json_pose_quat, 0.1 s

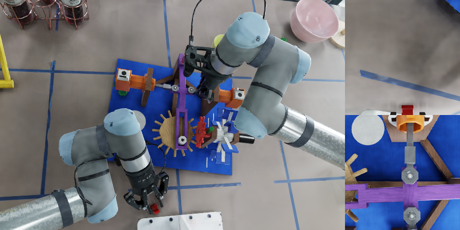R 488 -71 123, 0 3 -100, 99 -17 0, 14. L 157 80 23, -63 -33 -70, 45 -89 1, 34. Camera 152 199 850, 32 -22 -92, -8 -98 20
{"right": {"position": [0.488, -0.071, 0.123], "rotation": [0.012, -0.765, -0.644, -0.011], "gripper": 0.014}, "left": {"position": [0.157, 0.080, 0.023], "rotation": [0.093, 0.897, 0.212, -0.376], "gripper": 0.034}}

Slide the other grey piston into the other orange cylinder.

{"right": {"position": [0.488, -0.070, 0.120], "rotation": [0.006, -0.765, -0.644, -0.007], "gripper": 0.000}}
